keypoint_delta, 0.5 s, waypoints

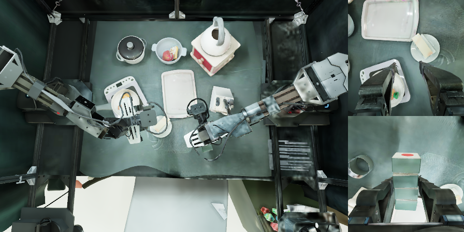R 109 830 64, 1 100 0, -95 1 -31, 39. L -109 778 144, 43 84 32, 23 24 -94, 36. Camera 946, -1 98 18, 100 1 0

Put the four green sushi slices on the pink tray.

R431524616491500489500498508 L465515499537473511565453496
